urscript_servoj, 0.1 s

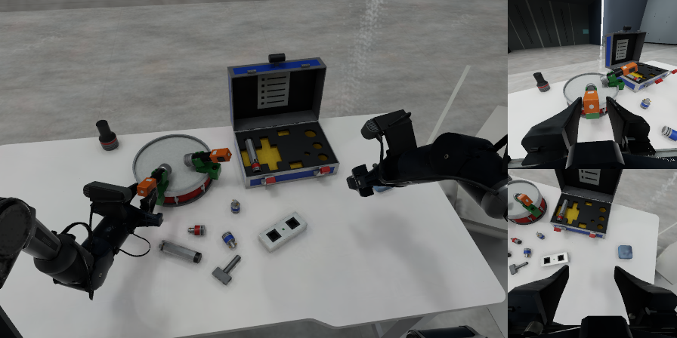R joints -1 68 -50 14 44 -25, 302 -269 203, 54 18 -82, 30 -95 -1, 76. L joints -16 103 -19 6 -67 -2, 362 191 121, 92 -32 -24, -32 -95 1, 40. Camera -107 13 723, 65 -8 -76, -10 -99 2
servoj([-0.0119, 1.1843, -0.8697, 0.2397, 0.7652, -0.4350]) # right
rq_move(60) # right
servoj([-0.2791, 1.8036, -0.3272, 0.0967, -1.1779, -0.0277]) # left
rq_move(152) # left

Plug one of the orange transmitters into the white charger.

rq_move(57) # right
servoj([-0.2870, 1.8215, -0.3526, 0.0811, -1.1662, -0.0209]) # left
rq_move(153) # left
